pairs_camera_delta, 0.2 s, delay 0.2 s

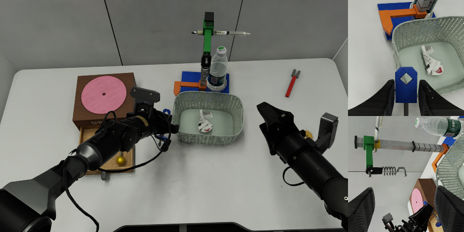R 199 5 645, -39 -62 68, 28 63 73, 58. L -27 4 824, 42 -17 89, 89 23 -38, 22. Camera 880, -3 -48 -88

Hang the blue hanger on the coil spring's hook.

R: position x=+0 y=+0 z=+0 rotation rx=+0.0 ry=+0.1 rz=-0.1 grip=+1 | L: position x=+60 y=-24 z=-46 rotation rx=+19.0 ry=+7.9 rz=-2.5 grip=-11
